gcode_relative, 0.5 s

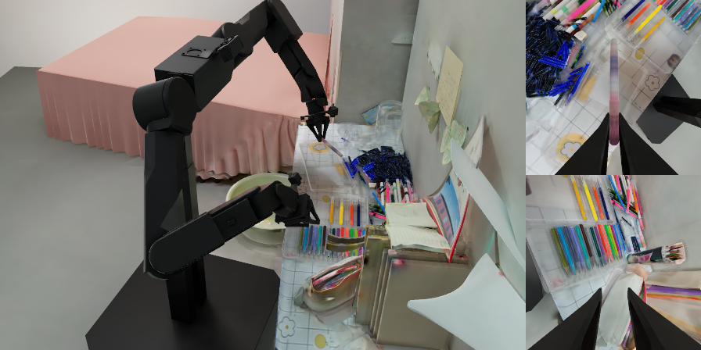R 477 -112 153, 55 43 -72, 82 -12 56, 34. L 384 378 129, 33 -35 -88, -60 -80 10, 11. Base. Camera 718 -1202 1067, -27 78 -56, 94 33 0

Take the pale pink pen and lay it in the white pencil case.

T1 G91 G1 X-12.6 Y33.1 Z5.1 A2.2 B1.4 C6.0 S34.9
T2 G91 G1 X16.5 Y-66.9 Z-0.4 A-2.7 B0.3 C-11.5 S0.0
